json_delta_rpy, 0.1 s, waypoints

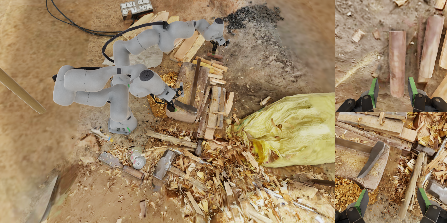R 346 -245 371, 44 0 -90, 3 -100 1, 88. L 759 430 67, 9 5 -99, -34 -94 -8, 54. Camera 260 -875 1524, 3 45 -89, 100 -7 0

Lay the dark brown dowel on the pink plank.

{"left": {"position": {"x": 3.1, "y": 0.0, "z": 0.8}, "rotation": {"roll": -0.9, "pitch": -0.2, "yaw": -0.3}, "grip": 0.61}}
